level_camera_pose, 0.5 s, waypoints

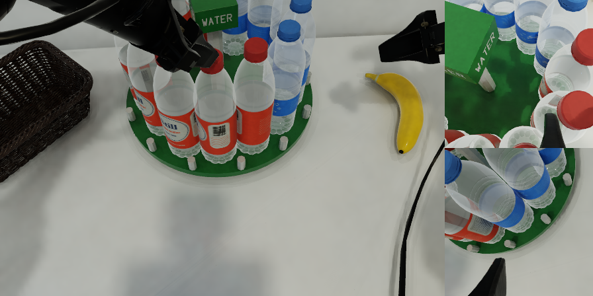R 231 336 359, -53 73 43, 83 34 44, 100. L -45 298 336, 52 77 36, 56 1 -83, 46. Camera 587, -3 84 54, 100 4 0
R558584340447573543583534544100 L489574334552577536556501417046

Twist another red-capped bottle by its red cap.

L492579335567573515521501402047
